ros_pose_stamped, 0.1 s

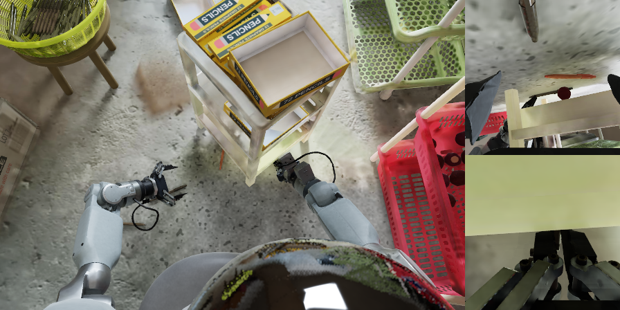R 529 -68 13, 59 46 -67, 64 -76 4, 7. L 406 242 48, 43 -62 -66, 89 43 18, 92. Camera 115 38 1232, 32 3 -95, 11 -99 0
right_pose: {position: {x: 0.5289, y: -0.0680, z: 0.0129}, orientation: {x: -0.855, y: -0.321, z: -0.389, w: 0.123}}
right_gripper: {position: 0.0074}
left_pose: {position: {x: 0.4060, y: 0.2421, z: 0.0477}, orientation: {x: 0.516, y: 0.750, z: -0.147, w: 0.387}}
left_gripper: {position: 0.0922}

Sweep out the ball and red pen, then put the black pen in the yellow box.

right_pose: {position: {x: 0.5084, y: -0.0485, z: 0.0118}, orientation: {x: -0.853, y: -0.326, z: -0.386, w: 0.132}}
right_gripper: {position: 0.0000}
left_pose: {position: {x: 0.4063, y: 0.2421, z: 0.0479}, orientation: {x: 0.516, y: 0.750, z: -0.147, w: 0.387}}
